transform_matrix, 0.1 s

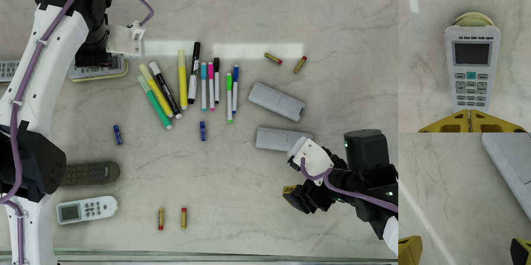R 216 -192 55, 21 48 -85, 78 -61 -14, 66. L 468 223 92, 6 19 -98, -99 -10 -8, 0. Camera 151 -1 847, 20 1 -98, 0 -100 -1
right matrix: 0.586 0.782 0.212 0.216 0.636 -0.606 0.477 -0.192 0.502 -0.144 -0.853 0.055; gripper: 0.066
left matrix: 0.110 -0.992 0.063 0.468 -0.977 -0.096 0.192 0.223 -0.184 -0.083 -0.979 0.092; gripper: 0.000

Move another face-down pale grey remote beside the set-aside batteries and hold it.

right matrix: 0.371 0.918 0.141 0.238 0.643 -0.364 0.674 -0.213 0.670 -0.159 -0.725 0.078
left matrix: 0.110 -0.992 0.062 0.467 -0.977 -0.096 0.192 0.223 -0.185 -0.081 -0.979 0.091
